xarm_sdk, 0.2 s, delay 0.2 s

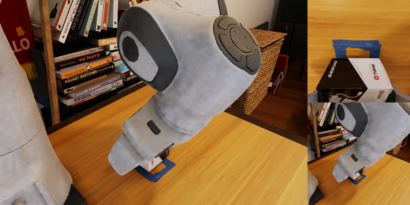R 204 -85 48, -1 53 -85, -100 -3 -1, 57. Camera -33 -352 374, 58 61 -54, 71 -71 -3
arm.set_servo_cartesian([204.4, -85.4, 48.3, -179.4, 32.1, -87.8])
arm.set_gripper_position(624)

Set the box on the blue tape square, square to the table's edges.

arm.set_servo_cartesian([206.4, -92.9, 33.8, -180.1, 32.3, -88.5])
arm.set_gripper_position(576)
